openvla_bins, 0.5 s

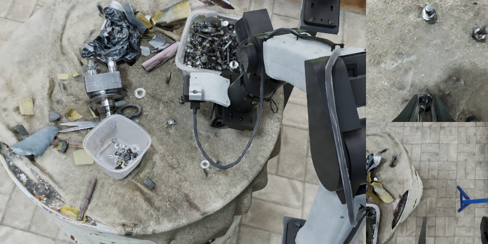R 40 -506 766, -49 30 82, 19 -88 43, 98. L 63 -4 858, -41 41 81, 2 -89 46, 13. Camera 792, 0 -43 -90

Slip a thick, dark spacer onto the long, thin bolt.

128 128 128 128 128 128 255 127 125 126 130 128 128 81
